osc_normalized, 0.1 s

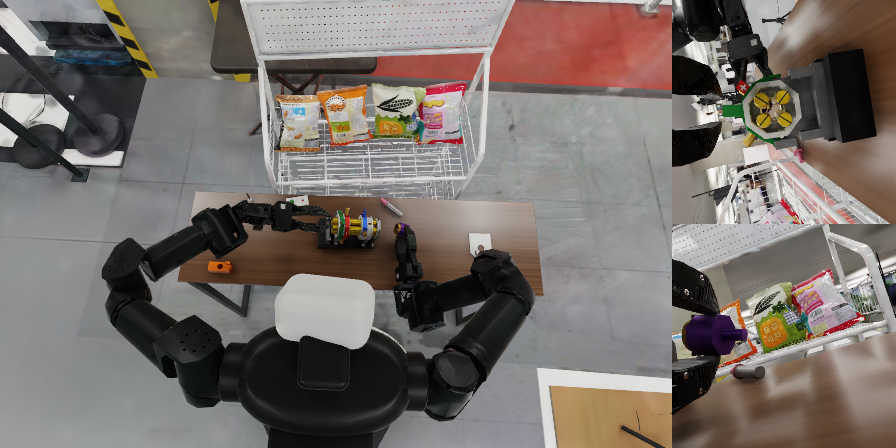R 448 -210 91, 99 12 -6, -9 29 -95, 41. L 436 31 180, 9 -93 -36, 98 2 19, 23. Camera 4 -26 1327, 35 2 -94, 5 -100 -1

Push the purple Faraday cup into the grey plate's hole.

[0.005, 0.045, -0.010, -0.022, -0.021, 0.027, 1.00, 0.000, 0.000, 0.000, 0.000, 0.000, 0.000, 0.53]
